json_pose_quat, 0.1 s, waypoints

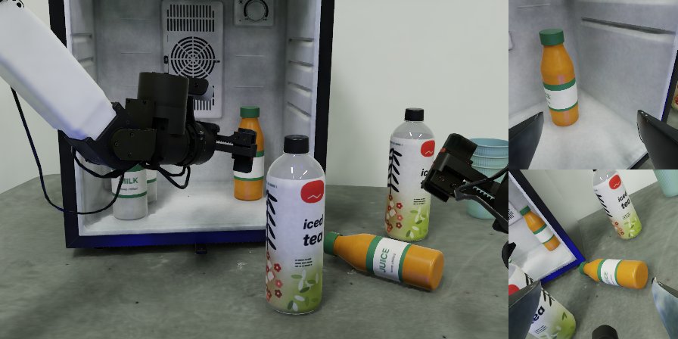R 231 -248 177, 94 27 -22, 12 -85 -51, 88. L 460 58 177, 92 -33 -20, -35 -94 -5, 77. Camera -339 -108 346, 96 15 -25, 16 -99 0
{"right": {"position": [0.231, -0.248, 0.177], "rotation": [0.250, -0.775, 0.106, -0.571], "gripper": 0.088}, "left": {"position": [0.460, 0.058, 0.177], "rotation": [0.094, 0.758, -0.152, 0.627], "gripper": 0.077}}

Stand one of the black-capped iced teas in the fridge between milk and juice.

{"right": {"position": [0.231, -0.248, 0.178]}, "left": {"position": [0.427, 0.052, 0.184], "rotation": [0.113, 0.775, -0.186, 0.594], "gripper": 0.078}}
